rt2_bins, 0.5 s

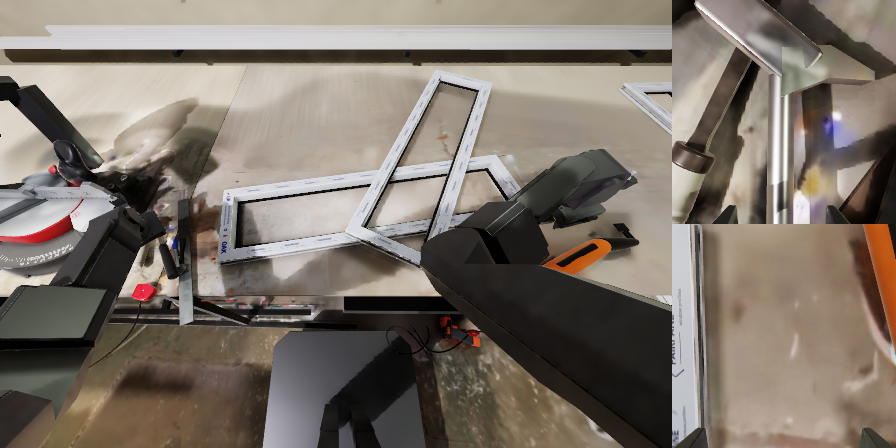R 505 -496 162, 6 -33 -94, -99 -16 0, 59. L 520 555 45, 33 25 -91, 61 -79 0, 34. Base. Camera 217 27 626, 50 0 -87, 0 -100 0

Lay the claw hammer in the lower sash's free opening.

0 128 128 128 128 128 128 102 131 131 120 128 128 128 166 128 128 128
